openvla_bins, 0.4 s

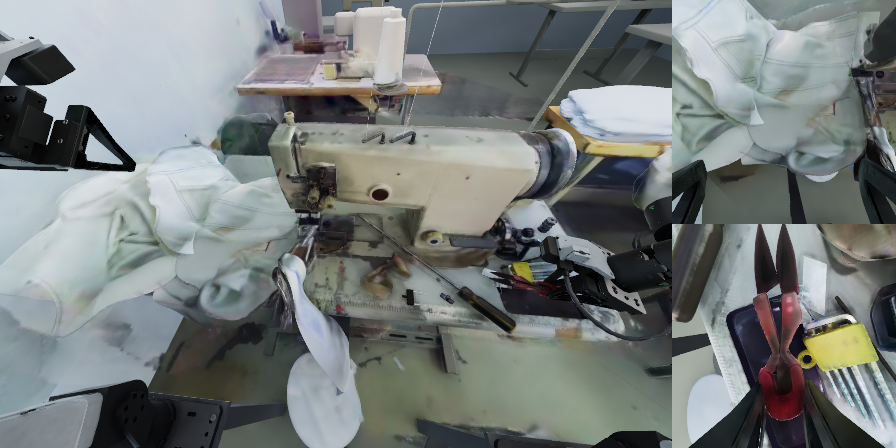R 419 123 415, -29 49 82, 39 -72 57, 28. L -322 -81 282, 9 16 98, 99 4 -10, 98. Camera 476, -5 -63 -78

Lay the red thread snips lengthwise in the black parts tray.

152 132 129 128 117 115 56 128 128 128 128 128 128 255
